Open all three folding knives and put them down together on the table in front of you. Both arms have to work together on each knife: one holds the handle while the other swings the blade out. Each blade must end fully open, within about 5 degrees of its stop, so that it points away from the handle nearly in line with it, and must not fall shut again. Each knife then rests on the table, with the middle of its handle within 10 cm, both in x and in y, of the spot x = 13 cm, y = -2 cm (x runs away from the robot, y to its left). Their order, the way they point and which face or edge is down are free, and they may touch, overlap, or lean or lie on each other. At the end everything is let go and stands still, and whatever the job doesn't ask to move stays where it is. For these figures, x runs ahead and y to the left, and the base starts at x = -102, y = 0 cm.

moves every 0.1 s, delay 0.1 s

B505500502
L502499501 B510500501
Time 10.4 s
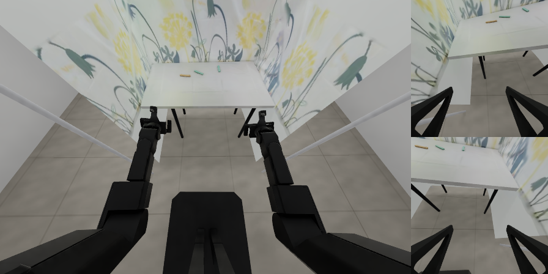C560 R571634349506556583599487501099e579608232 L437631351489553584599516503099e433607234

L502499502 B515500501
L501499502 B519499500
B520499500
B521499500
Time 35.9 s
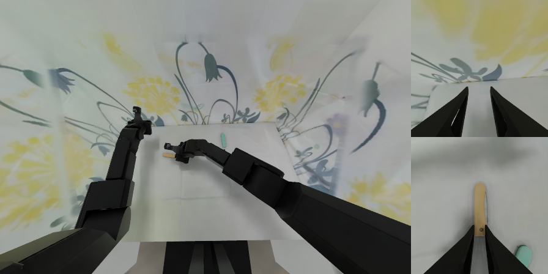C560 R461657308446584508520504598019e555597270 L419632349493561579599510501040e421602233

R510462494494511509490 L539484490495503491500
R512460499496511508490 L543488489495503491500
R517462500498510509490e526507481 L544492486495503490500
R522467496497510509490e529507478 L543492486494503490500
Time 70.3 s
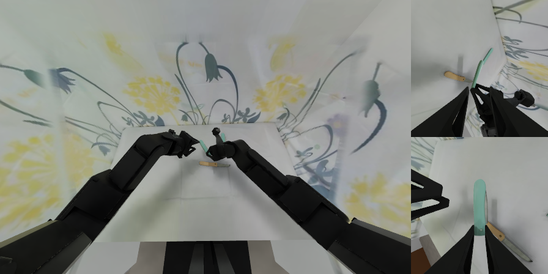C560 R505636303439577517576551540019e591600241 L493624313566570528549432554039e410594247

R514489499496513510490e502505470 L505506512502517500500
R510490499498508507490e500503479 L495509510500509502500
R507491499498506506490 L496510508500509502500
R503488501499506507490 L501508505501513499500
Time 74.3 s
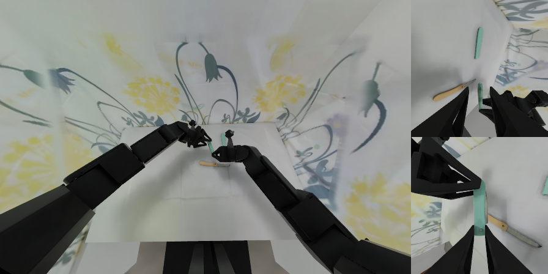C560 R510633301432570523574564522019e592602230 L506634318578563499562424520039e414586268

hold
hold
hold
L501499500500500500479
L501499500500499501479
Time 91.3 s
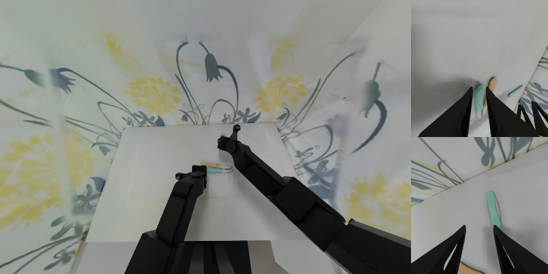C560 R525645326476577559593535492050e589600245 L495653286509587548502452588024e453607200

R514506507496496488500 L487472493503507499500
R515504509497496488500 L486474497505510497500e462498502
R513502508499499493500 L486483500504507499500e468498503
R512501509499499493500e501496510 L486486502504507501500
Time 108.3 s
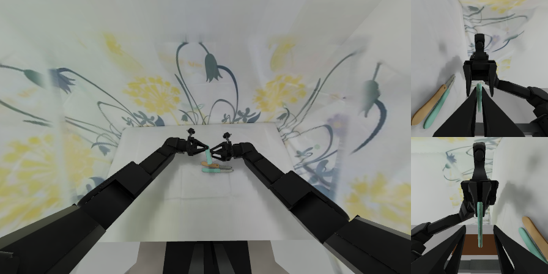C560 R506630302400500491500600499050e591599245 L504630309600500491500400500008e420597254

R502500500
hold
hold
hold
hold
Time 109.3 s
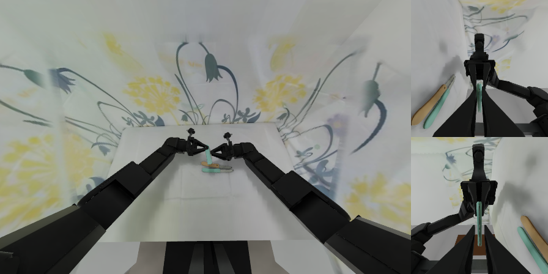C560 R506630302400501491501600499006e591599245 L504630309600500491500400500008e420597254

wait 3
R498500500
R495500499
R495500499
R496500499
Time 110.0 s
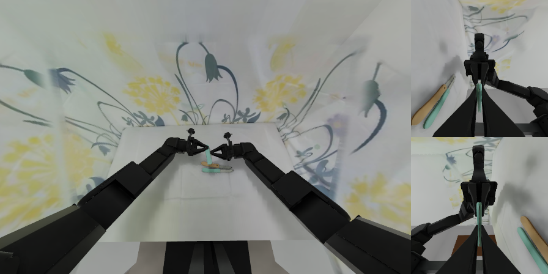C560 R506630303400501492501600499005e591599245 L504630309600500491500400500008e420597254

R497500499
R497500499
R496499499499500500494
R496500499499500500494
R498500498
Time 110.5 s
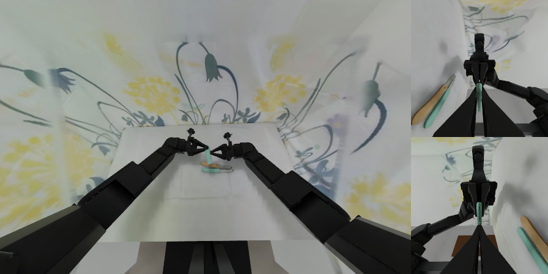C560 R506630303400501492501600499000e592599245 L504630309600501491501400501008e420597253

R498500499
R498500499
R503500501500505500500 L497499501500495500493
R507500503500510500500 L494499503500490500493
R510499501500514500500 L491499499500486500493
R510499500500517500500 L490498498501484500493e494508465
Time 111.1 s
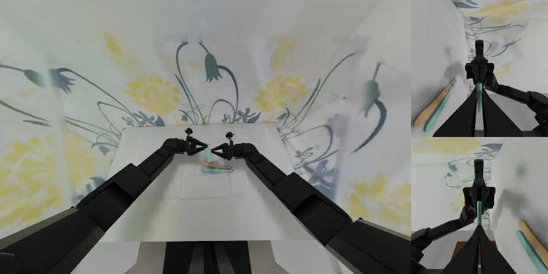C560 R508630306400501507501600498000e592599241 L503630312600500506500400501008e419598249

R510498499501517501500 L489496498501484500493e495508463
R510496500501517501500 L488495500501482499493
R511496501501518500500 L490494500502482500493
R510495499501518500500 L489494500501482500493
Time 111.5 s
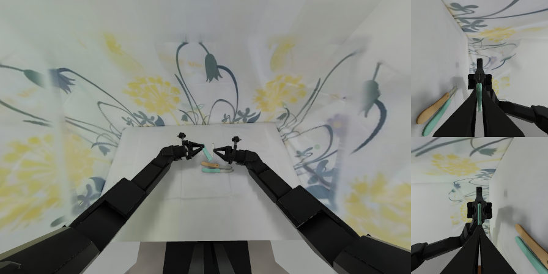C560 R512631308406502534501600498000e593601230 L498631313595501532500400501008e418600236

R509497497501518500500 L489495499501483500493
R508497497501518500500 L488496500501482500493
R508498496500518501500 L489496501501481500493
R508497496500518501500e483504465 L489495500501481500493
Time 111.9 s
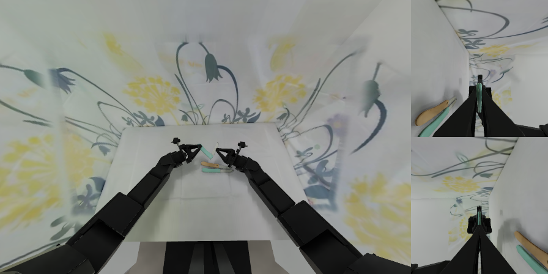C560 R515631308419502558501600498000e590602218 L495631312583501555500400501008e419602224

R505498495500518500500e479504465 L489495500500481500493
R504496495501518501500 L489494501501481500493
R503497494501517501500 L491494501501481500493
R502497493500518501500 L492495501501480500493e524505472
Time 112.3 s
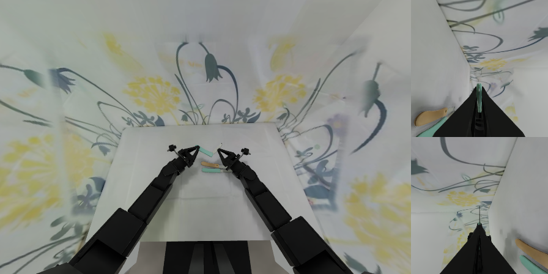C560 R517631308438502578502600498000e581604207 L492631311565502576501400502008e425603213

R499496493500518501500 L492494500501480500493e527505473
R497496492500517501500 L492495500500480499493
R495497492500516501500 L494495500501482500493
R494497493500516501500 L496494501501482500493
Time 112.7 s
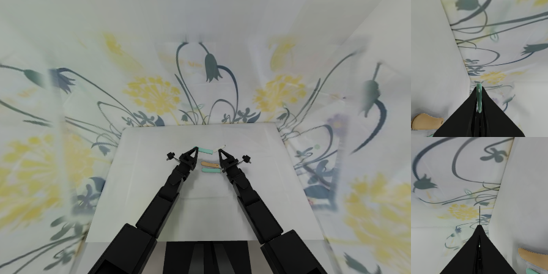C560 R518631308462503592502600498000e571605199 L490631310542502591501400502008e434605204

R493497493500512501500 L498495501501486500493
R493498492500509501500 L499495500501489500493
R493499493500504501500 L500496501501495500493
R494500494e499499497 L501497501
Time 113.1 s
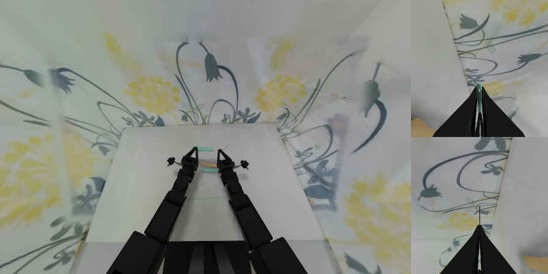C560 R518630307477502597501600498000e563605196 L489630310526501596500400501008e441605200

R495502495e503499499 L501498501
R494501495 L501498501
R495500496 L502498501
R495500496 L502498500
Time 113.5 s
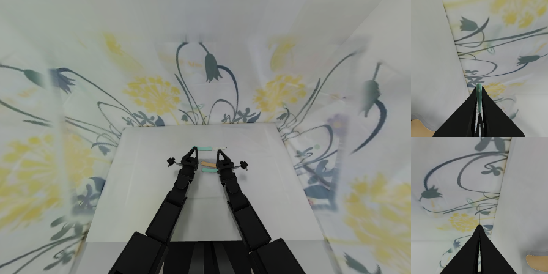C560 R517630307478502597501600498000e562605195 L489630310526501597500400501008e442605199

R495501496 L501498501
R496501496 L500498501
R497501497
R497501497
R497501497
R497501497
R497501497
R498501497
R497501497
R497502497
R497502497
R498501497
R497501496500501500500
R497501495500504500500
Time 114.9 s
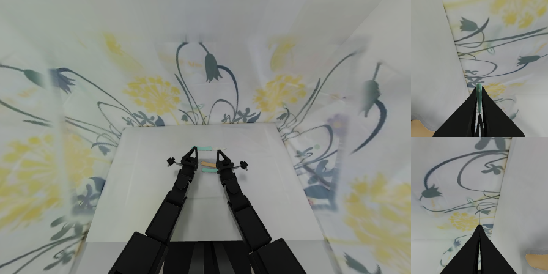C560 R517630306477501597501600499000e562605195 L489630310526501596500400501008e442605199

R496501495500505500500
R495500497499505501500e498500501
R495500499500504501526e503501504
R495499500501501500526
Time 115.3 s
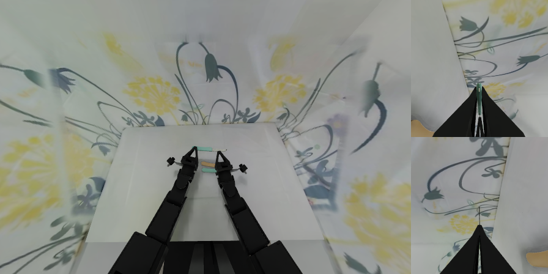C560 R516629304483501599500600499007e561605194 L488630310526501597500400501008e442605199

R503500496500501499532
R515502491499503498517
R524499483499503499509e519492485 L503503494493500500493
R532496481500503499500e527490482 L504507487486499501493e498496486
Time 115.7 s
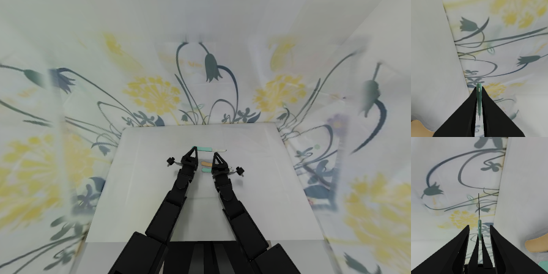C560 R514630298481503598499600497038e564603191 L489632311526508596502400507008e442605198

R535491487502502498500 L506503476485498500493e500493477
R533490493502503499500 L509507466484499499493
R531490498502503499500 L507513464483498499493
R532491501501503498500 L507514465484498499493
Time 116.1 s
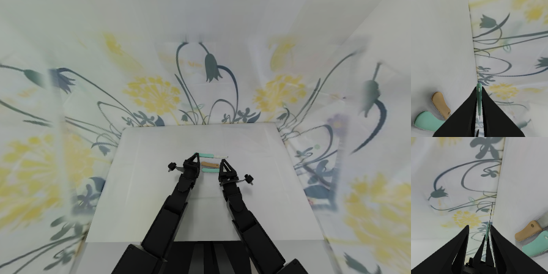C560 R523628292481503598499600497038e571600185 L491638300524531592504405531008e443603192

R525493503501504498500 L508505477491498498493
R523493503502504498500 L507508478490498499493
R522494503501503499500 L507517473485498500493
R523495503501503499500 L507512476489498499493e502495489
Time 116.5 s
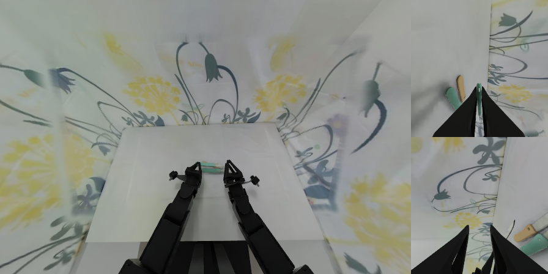C560 R527627291481503598499600497038e575598183 L493643291522548585504412548008e445601186

R522494503502503498500 L507514477488498499493e501497493
R522495504501503498500 L506519478484500500493
R523494504501503499500 L503518482482498500493
R523494504501503498500 L502515487482497500493
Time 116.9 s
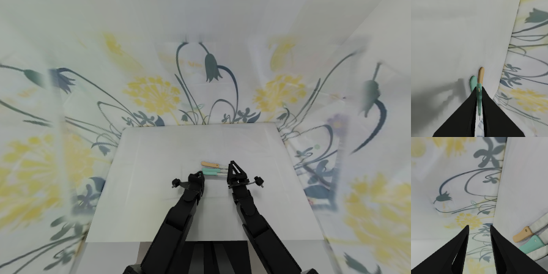C560 R531626290481502598499600497038e577597182 L496652282521567571505426567008e448601185

R518496505501503498500 L502508496484496499493
R515496505502503499500 L497506503485496500493
R513497506501503499500 L497501508488496500493e507509521
R513499506500503498500 L498500508489497500493e505508520
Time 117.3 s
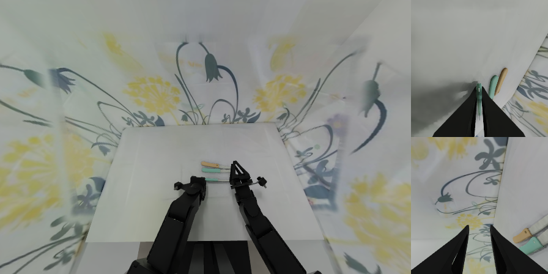C560 R532625290481502598499600498038e579596182 L497657278519583553501446584008e452602188

R513497506501503498500 L496501505495499501493
R513496506502503499500 L496500505
R509498504 L499502498
R505499503 L499503497e497500501
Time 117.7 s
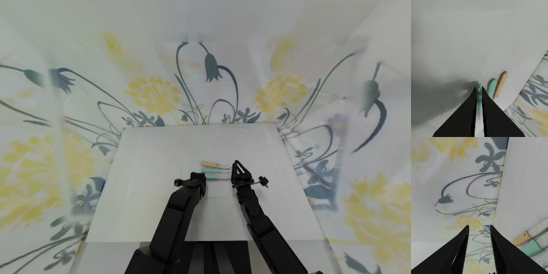C560 R535625290482502598500600498038e579596182 L496657280519585549503450586008e453604192

R503500502 L499501496498499500519e495500501
R502499502 L496500496498500501519
L495493495500500501515
L494488494
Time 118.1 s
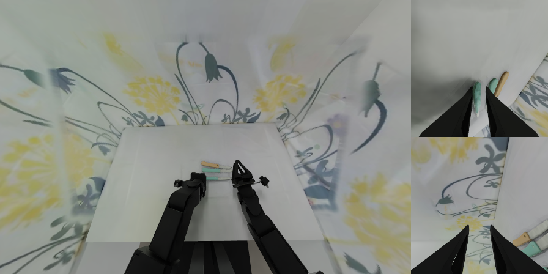C560 R535625290483502598501600498038e579596182 L496656279518586548501451587025e452604191

L489480491
L485477485e483494486
L479476488e480494488
L475478494
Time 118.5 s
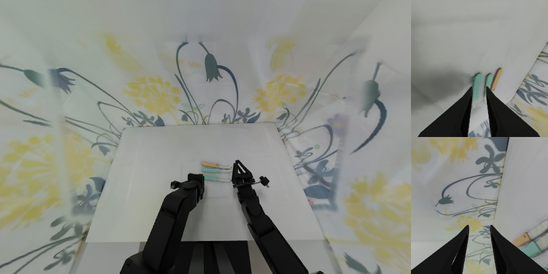C560 R535625290483502598501600498038e580596182 L492649276519586548502451587025e449603189

L479481495
L479485495
L485492496
L485493497
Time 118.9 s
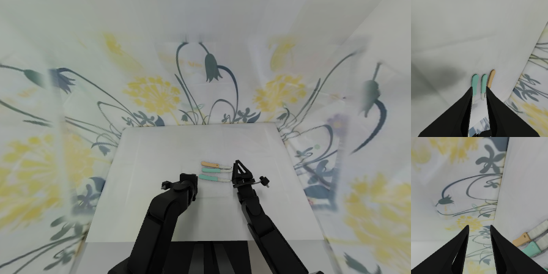C560 R535625290483502598501600498038e580596182 L486642276518585549502450586025e445602187

L486494496
L486495497
L488496497
L490497496
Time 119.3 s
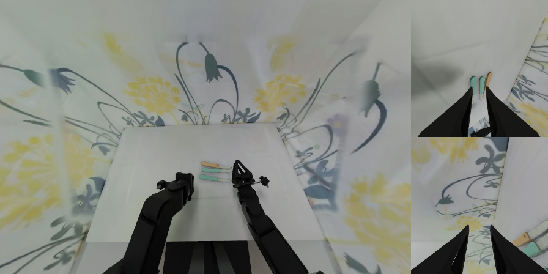C560 R535625291483502598501600498038e580596182 L483641276518585549501450587025e443601187

L488496497
L491498496
L491498497
L491498496
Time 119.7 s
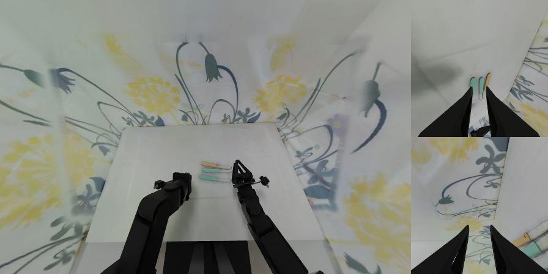C560 R535625291483502598501600499038e580596182 L481639276518585549501450586025e442601187

L490497497
L492498497
L495499497
L496500496
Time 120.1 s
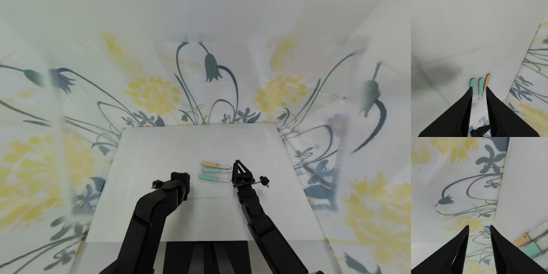C560 R535625291483502598501600499038e580596182 L480639276518585549501450586025e442601187

L496501496
L496501497
L498501498
hold
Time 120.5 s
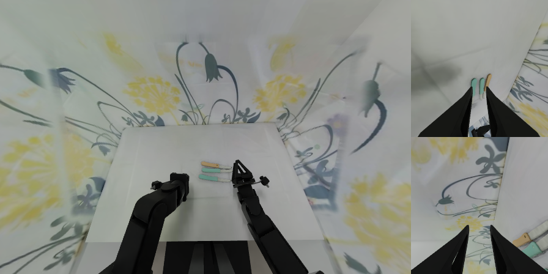C560 R535625291483502598501600499038e580596182 L479639275518585549501450587025e441600186

hold
hold
hold
hold
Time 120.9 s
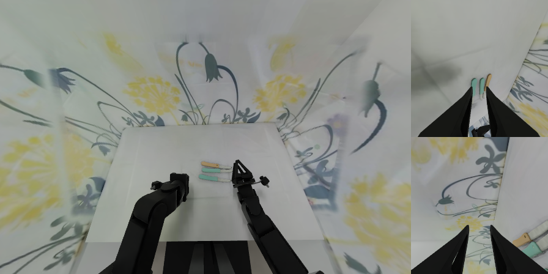C560 R535625291483502598501600499038e580596182 L479639275518585549501450587025e441600186

hold
hold
hold
hold
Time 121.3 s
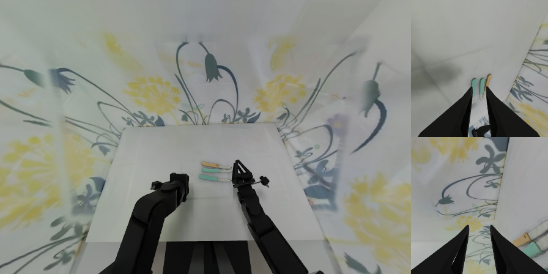C560 R535625291483502598501600499038e580596182 L479639275518586549501450587025e441600186

hold
hold
hold
hold
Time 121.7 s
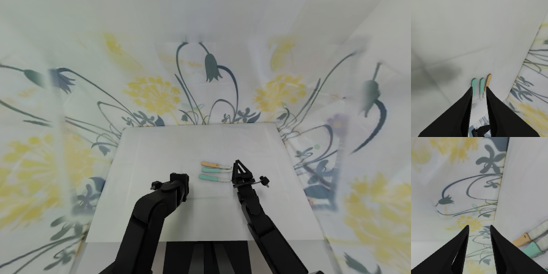C560 R535625291483502598501600499038e580596182 L479639275518586549501450587025e441600186

done
